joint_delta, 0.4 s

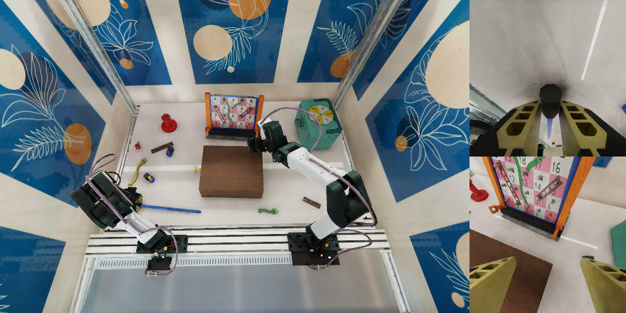R joints 29 91 62 -12 8 6, 402 -112 165, 71 23 -66, 31 -95 1, 89. L joints 46 97 48 -53 9 -36, 164 433 13, -3 -26 -97, 99 -10 0, 22. Camera -146 7 973, 50 0 -87, -2 -100 -1

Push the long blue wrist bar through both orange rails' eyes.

R500500500500500500501 L504512511499498510478
